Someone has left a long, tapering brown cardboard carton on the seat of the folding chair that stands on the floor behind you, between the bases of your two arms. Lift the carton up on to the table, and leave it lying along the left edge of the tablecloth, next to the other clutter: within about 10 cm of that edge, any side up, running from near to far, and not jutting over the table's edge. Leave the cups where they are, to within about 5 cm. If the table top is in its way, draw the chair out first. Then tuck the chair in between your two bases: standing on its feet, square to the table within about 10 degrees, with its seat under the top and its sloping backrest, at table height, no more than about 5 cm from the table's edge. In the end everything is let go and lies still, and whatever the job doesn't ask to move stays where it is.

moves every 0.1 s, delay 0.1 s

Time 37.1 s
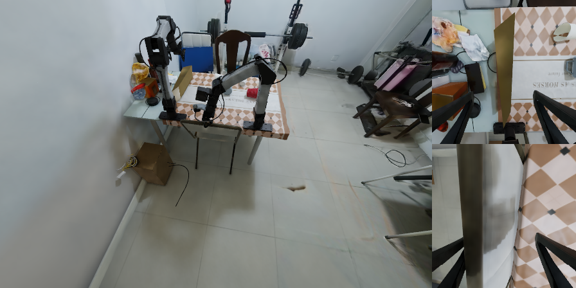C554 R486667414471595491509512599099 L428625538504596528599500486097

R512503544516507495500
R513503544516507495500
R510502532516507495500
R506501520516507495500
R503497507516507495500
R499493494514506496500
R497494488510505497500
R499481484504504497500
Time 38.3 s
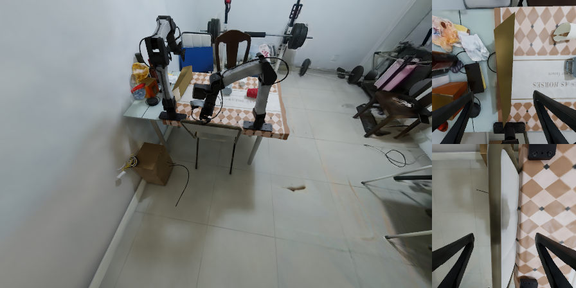C554 R485651409471596502516503599099 L428625538504596528599500486097

R514457485494500497500
R513476489495500496500
R513492493497500495500
R510500496498499495500
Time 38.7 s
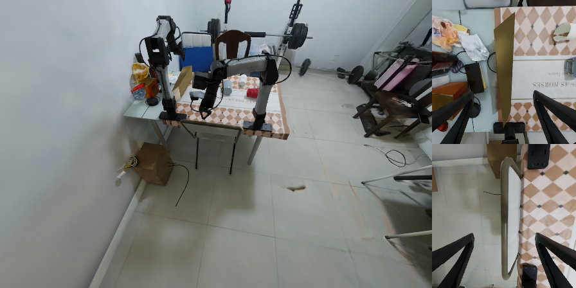C554 R486640407470595498517507598099 L428625538504596528599500486097

R505500496499499497500
R502500496
R500499496
R499499496
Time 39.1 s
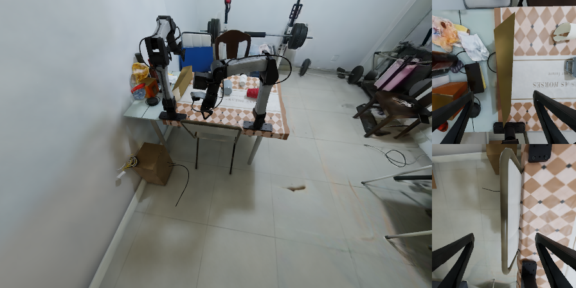C554 R488640406473596497517508598099 L428625538504596528599500486097

R499499497
hold
hold
R499502500
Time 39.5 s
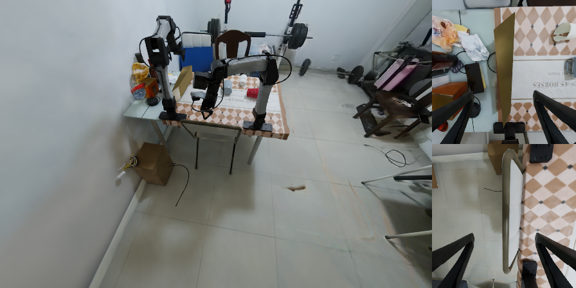C554 R488639406473596496516508598099 L428625538504596528599500486097

hold
hold
R500502500
hold
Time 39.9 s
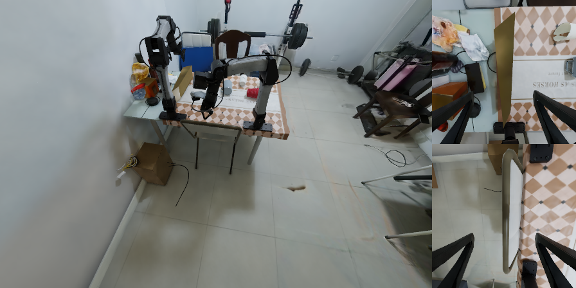C554 R488639406473596496516508598099 L428625538504596528599500486097

hold
hold
hold
hold
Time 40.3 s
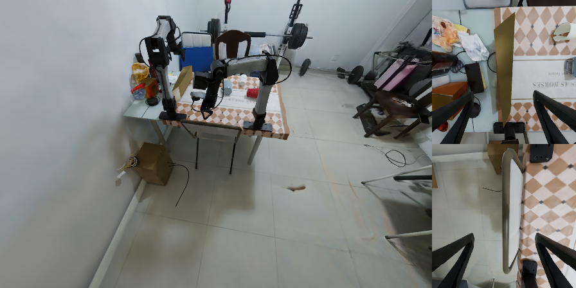C554 R488640406473596496516508598099 L428625538504596528599500486097

hold
hold
hold
hold
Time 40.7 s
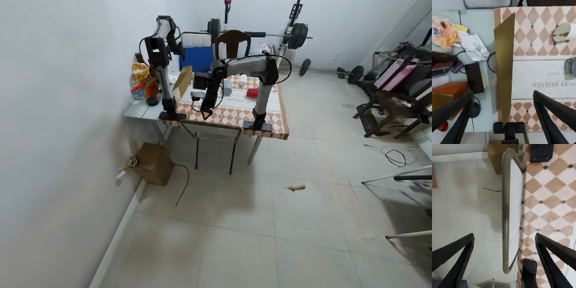C554 R488640406473596496516508598099 L428625538504596528599500486097

done
